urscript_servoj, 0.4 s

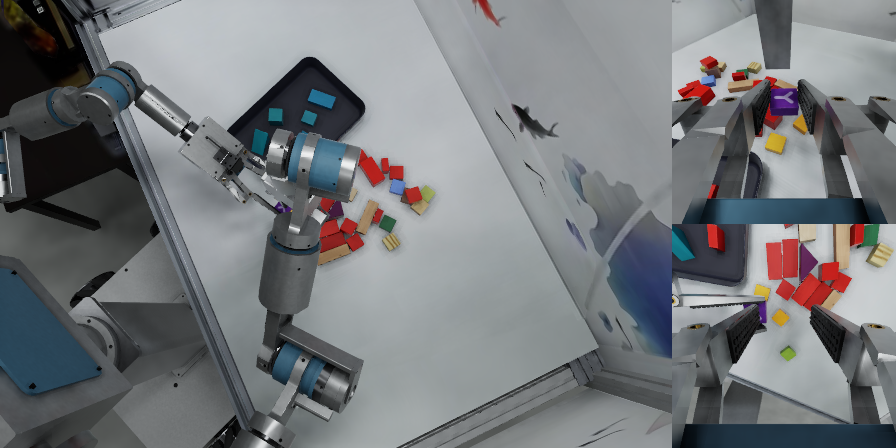R joints 161 -104 -110 -58 18 128 21, 457 -91 157, -1 0 -100, 17 -99 0, 53. L joints -101 -91 127 -106 -45 67 40, 444 -51 125, 14 -86 -50, -99 -16 0, 28. Camera 379 -265 1096, 11 12 -99, 70 -71 0
servoj([2.8075, -1.8162, -1.9189, -1.0063, 0.3166, 2.2255, 0.3630]) # right
rq_move(110) # right
servoj([-1.7645, -1.5877, 2.2137, -1.8426, -0.7800, 1.1767, 0.6957]) # left
rq_move(178) # left

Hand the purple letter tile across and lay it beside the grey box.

servoj([2.8183, -1.8125, -1.9129, -1.0125, 0.3198, 2.2410, 0.3605]) # right
rq_move(102) # right
servoj([-1.7686, -1.5806, 2.2085, -1.8577, -0.7858, 1.1882, 0.6876]) # left
rq_move(255) # left
